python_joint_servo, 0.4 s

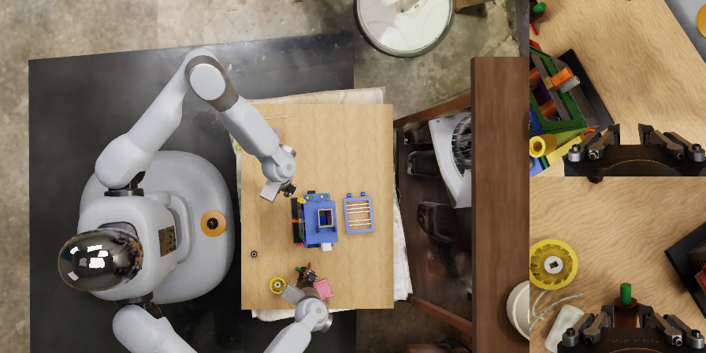R joints 45 48 -112 92 12 19 -39, 484 -195 47, 4 26 -96, 59 77 23, 28. L joints -48 -51 103 -104 -34 11 43, 442 80 92, 5 -29 -95, -82 53 -21, 23. Camera 343 132 1992, 2 1 -100, 99 -12 2
right.servo_j([0.783, 0.837, -1.952, 1.597, 0.204, 0.330, -0.676])
right.gripper.move(0.028)
left.servo_j([-0.838, -0.898, 1.790, -1.823, -0.585, 0.185, 0.742])
left.gripper.move(0.023)

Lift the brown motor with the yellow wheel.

right.servo_j([0.806, 0.827, -1.945, 1.607, 0.226, 0.328, -0.702])
right.gripper.move(0.000)
left.servo_j([-0.839, -0.881, 1.789, -1.859, -0.594, 0.204, 0.724])
